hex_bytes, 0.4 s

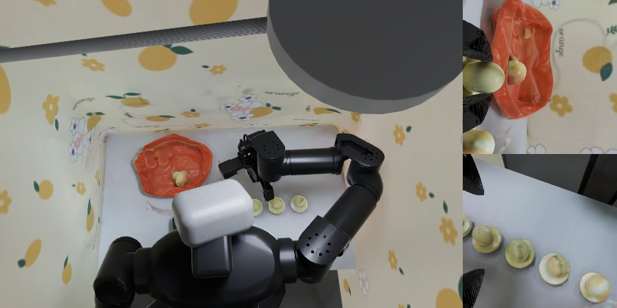R 92 1197 235, 11 90 -43, -43 43 79, 92. L -193 1313 189, -9 14 99, 100 0 9, 41. Camera 1377, -1 95 30, 100 1 0

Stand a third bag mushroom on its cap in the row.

8008008008008008000117CD80980C7E088081A4EB
